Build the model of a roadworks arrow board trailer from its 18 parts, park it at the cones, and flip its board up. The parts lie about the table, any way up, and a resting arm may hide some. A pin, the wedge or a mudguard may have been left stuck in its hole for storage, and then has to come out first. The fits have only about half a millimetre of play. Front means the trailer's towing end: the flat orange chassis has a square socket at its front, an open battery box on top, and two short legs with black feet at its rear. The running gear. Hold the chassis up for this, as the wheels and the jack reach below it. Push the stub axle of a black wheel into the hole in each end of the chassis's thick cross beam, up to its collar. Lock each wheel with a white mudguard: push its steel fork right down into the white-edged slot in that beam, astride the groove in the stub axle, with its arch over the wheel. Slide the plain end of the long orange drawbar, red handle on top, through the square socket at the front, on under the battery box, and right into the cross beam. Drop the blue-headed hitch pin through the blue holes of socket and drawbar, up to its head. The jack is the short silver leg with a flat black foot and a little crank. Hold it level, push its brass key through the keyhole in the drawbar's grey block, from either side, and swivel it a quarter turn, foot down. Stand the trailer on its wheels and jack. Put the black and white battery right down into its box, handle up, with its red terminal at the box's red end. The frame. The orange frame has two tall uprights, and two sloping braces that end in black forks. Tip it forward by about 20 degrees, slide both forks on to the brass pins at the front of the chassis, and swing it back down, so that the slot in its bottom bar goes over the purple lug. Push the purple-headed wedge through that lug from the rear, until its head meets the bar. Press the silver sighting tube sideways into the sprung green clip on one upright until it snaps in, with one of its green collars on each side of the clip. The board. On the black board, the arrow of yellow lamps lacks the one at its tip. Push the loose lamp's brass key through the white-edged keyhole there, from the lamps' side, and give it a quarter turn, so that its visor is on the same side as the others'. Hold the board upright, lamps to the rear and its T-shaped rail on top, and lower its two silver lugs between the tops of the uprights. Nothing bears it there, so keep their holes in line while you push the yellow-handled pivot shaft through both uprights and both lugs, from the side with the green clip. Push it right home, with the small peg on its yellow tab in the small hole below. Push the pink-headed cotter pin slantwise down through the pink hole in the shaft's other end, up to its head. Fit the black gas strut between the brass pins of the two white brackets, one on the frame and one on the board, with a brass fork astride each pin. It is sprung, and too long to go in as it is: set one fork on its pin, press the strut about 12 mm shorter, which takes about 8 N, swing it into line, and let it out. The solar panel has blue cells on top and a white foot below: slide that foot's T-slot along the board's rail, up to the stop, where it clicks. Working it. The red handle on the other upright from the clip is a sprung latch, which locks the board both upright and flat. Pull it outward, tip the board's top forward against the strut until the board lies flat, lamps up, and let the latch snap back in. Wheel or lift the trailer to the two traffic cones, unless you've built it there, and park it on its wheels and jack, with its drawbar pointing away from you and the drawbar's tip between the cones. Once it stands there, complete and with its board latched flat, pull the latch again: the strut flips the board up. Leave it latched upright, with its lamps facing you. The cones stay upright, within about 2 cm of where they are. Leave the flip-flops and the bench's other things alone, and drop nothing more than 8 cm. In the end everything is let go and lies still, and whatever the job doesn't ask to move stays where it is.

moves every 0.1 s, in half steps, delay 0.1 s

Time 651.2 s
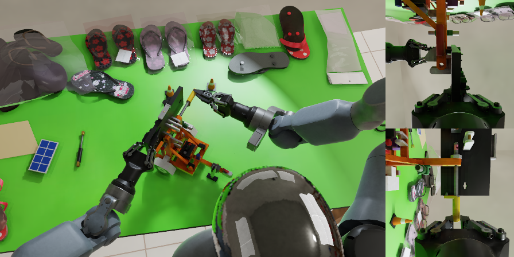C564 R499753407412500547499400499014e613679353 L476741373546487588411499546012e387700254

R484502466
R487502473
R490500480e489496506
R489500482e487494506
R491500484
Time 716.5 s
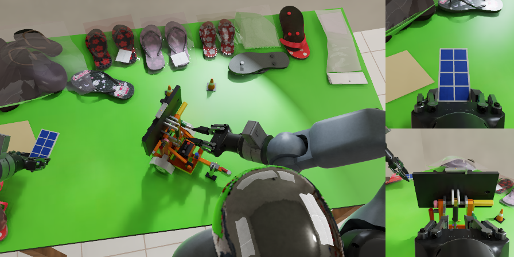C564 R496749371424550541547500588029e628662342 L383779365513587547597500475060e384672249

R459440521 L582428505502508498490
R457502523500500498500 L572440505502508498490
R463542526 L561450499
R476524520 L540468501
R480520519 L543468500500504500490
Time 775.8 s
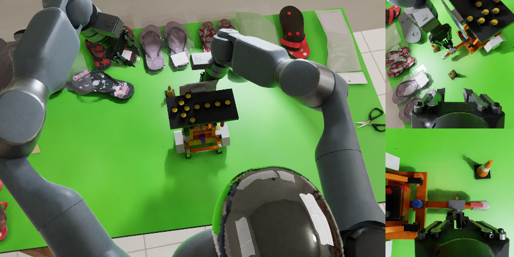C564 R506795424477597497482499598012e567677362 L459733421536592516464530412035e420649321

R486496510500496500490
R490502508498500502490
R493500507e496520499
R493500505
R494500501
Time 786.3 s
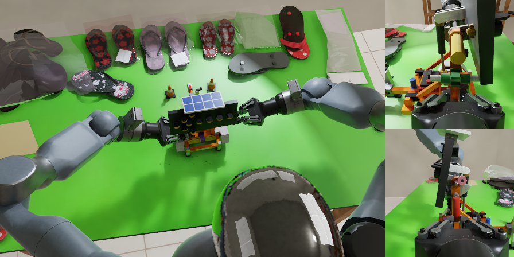C564 R522769390405526482481501598012e624689345 L501782386586549516518500402015e403692308

R506500501
R506498501
R506498503
R506500503
R506500501
R506498503
R506498503
R506500501
R506500503
R506498503
R506498503
R506500503
R506500501
R502498502
R496500501
R494500501
R490498498
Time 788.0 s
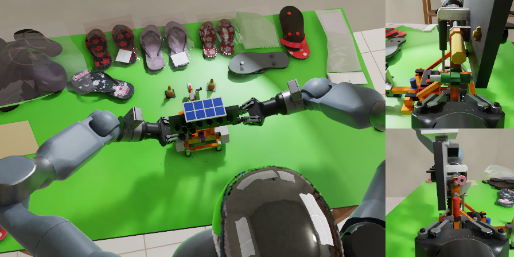C564 R521769390405526482482501598012e624689345 L501782386586549516518500402015e403692308

R486498497
R488498498
R492500499
R496500499
R496498499
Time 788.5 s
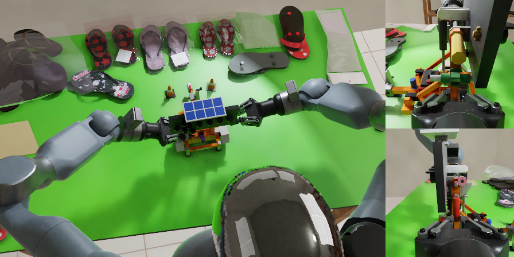C564 R520769390405526482482501598012e623689346 L501782386586549516519500402015e403692308

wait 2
R498500500500498500519 L500500500500500500519
R498500500500498500519 L500500500500500500519
R498500502500500500516 L502498500500500500516
R498500502500502500505 L510490500
L510490500
L510490500
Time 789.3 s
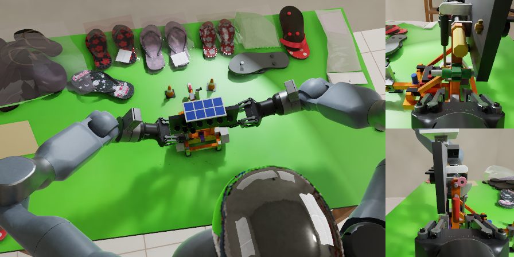C564 R519769389405526482481501598030e623689346 L500784387585550517520500402033e403692308

L510490500
L510490500
L508490499
L506492499
L504496501
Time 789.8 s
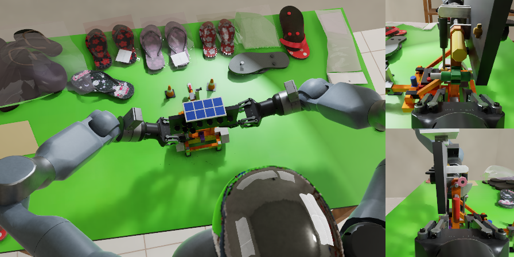C564 R519769390405526482482501598030e623688346 L501783386585550516519500402033e403692308

hold
hold
R508498501 L496492501
R516496503 L490486500
R537488509 L478476498
R548484513 L474472495
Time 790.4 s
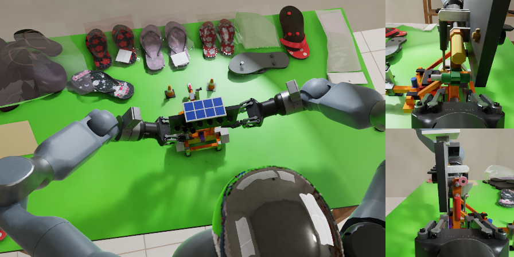C564 R522769389405526481481501598030e624688345 L499780386585550516519500402033e402691307

R538488515 L482480497
R528490511 L483484495
R527488509 L477484492
R530490512 L472484497
R517494509 L486490497
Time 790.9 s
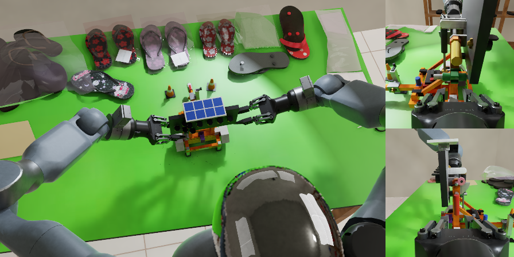C564 R531766391405526482481501598030e627687343 L492776385585550516519500402033e399688304

R511494508 L490492498
R513492506 L489490496
R515494507 L486490497e492504486
R513494506 L490492498e492506486
R511494506 L493496497
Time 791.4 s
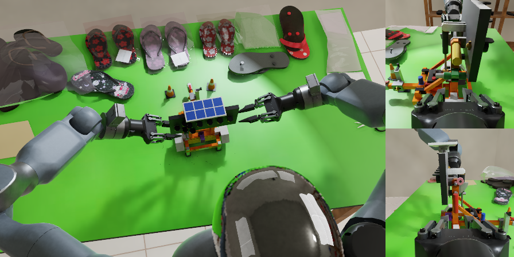C564 R535766392405526482481501598030e629687342 L490774385585549517519500402033e397688301

R511494506 L491496494
R511494506 L489496496
R509496506 L492494499
R505496505 L496496499
R501496504
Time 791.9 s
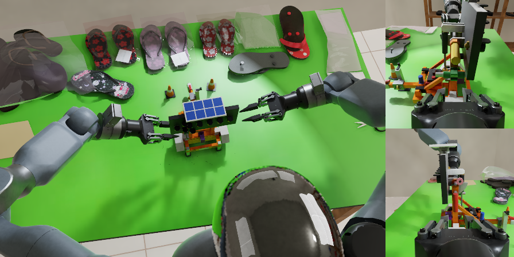C564 R537765393405526482482501598030e629687341 L488773384585549516519500402033e396688300

hold
hold
hold
hold
hold
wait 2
